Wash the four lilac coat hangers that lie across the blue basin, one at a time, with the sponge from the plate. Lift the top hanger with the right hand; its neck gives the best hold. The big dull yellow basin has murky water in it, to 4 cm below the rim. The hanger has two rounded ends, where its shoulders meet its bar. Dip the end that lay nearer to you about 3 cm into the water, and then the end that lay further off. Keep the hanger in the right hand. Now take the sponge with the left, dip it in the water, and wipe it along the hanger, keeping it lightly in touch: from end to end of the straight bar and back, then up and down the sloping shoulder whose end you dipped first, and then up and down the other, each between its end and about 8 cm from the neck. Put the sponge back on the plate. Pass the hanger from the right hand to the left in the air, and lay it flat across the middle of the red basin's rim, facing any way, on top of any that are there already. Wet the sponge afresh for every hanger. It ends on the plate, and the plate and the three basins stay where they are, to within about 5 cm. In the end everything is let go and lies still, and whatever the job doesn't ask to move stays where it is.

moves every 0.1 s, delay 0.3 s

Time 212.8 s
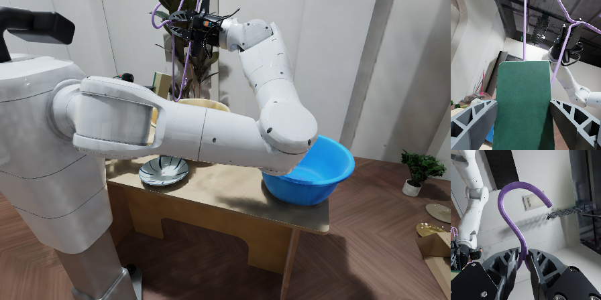C531 R460513447408486536524407527014e524554351 L443567471594474479471466411058e318559442

hold
hold
hold
hold
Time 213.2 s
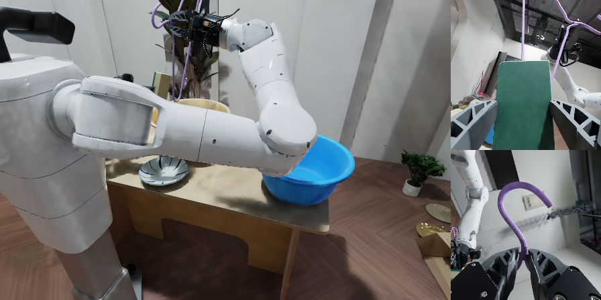C531 R460513447408486536524407527014e524555351 L443567470594474479470466411058e318559442

hold
hold
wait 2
L511501496
L522502493501501500490
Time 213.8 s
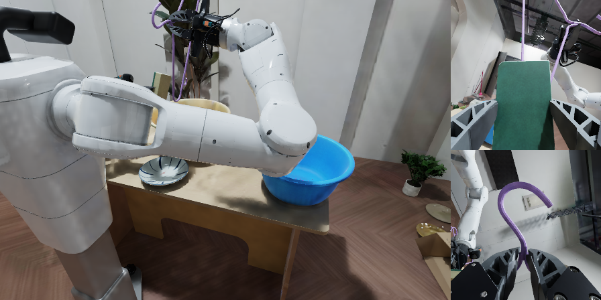C531 R460513447408486536525407527014e524555351 L442567470594473479470466411058e319560442

L527503490
L527504492501501500490
L523504493
L519503494
L512502497501501500490
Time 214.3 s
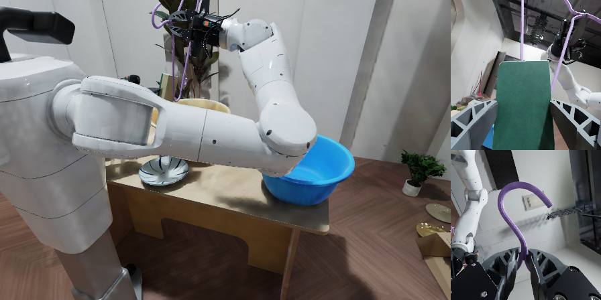C531 R460513447408486536524407527014e524555351 L451568467594473478469467411058e323561445

L508502498
L507492502
L507483505
L507476506e504499502
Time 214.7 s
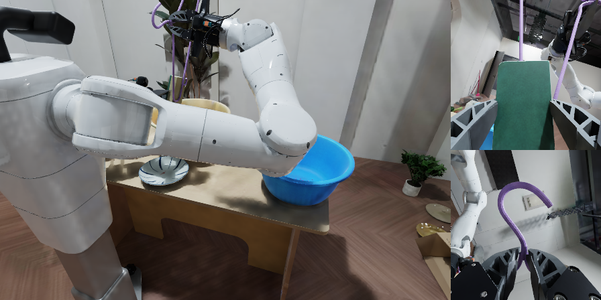C531 R460513447408486536524407527014e524555351 L457569465593473476468467411058e327563447

L507475506e504499502
L507476506
L507477506
L507476507500501499490
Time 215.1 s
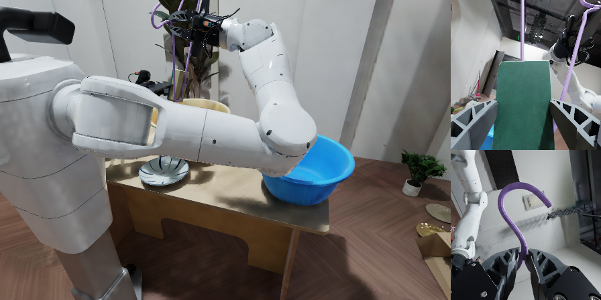C531 R460513447408486536524407527014e524555351 L460561468593474476468467411058e329562448

L507476507
L506476507
L506476507
L507476507
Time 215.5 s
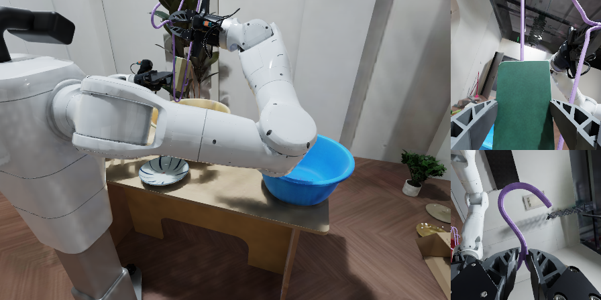C531 R460513447408486536524407527014e524555351 L462553470593473476467467411058e331560449

L507476506
L507476507
L507475507
L507476507e510498504
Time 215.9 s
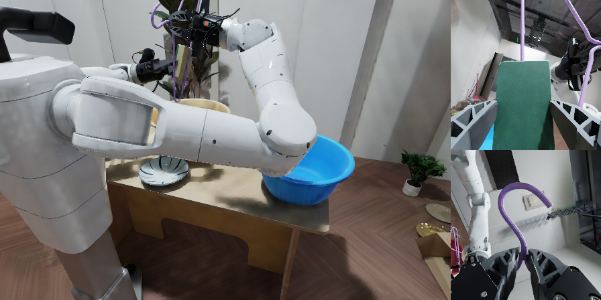C531 R460513447408486536524407527014e524555351 L464544472593473475467467412058e333558451

L506476507500501500490e510499504
L506476507
L506476507
L507475507
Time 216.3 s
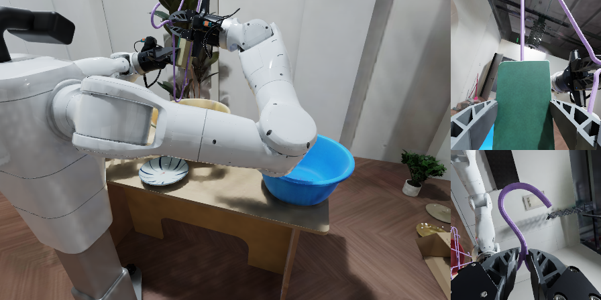C531 R460513447408486536524407527014e524555351 L467534475593473475466467412058e337555453

L507476507
L507476507
L506476507
L506475507
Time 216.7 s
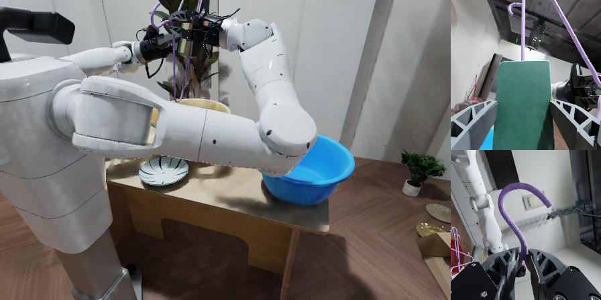C531 R460513447408486536524407527014e524555351 L469526477593473475466467412058e340553455

L507475507501501499490
L507476506
L506476507
L506475507
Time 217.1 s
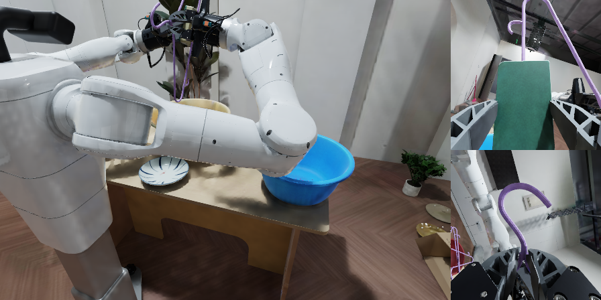C531 R460513447408486536524407527014e524555351 L472517480593472474466467412058e344550456

L506475506e515494503
L507476506e516495502
L506475507
L506476507
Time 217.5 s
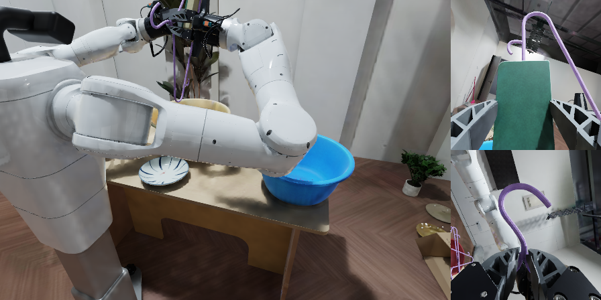C531 R460513447408486536524407527014e524555351 L474508483592472473465467412058e350546457

L506475506
L506476506500501500490
L506475507
L506475507
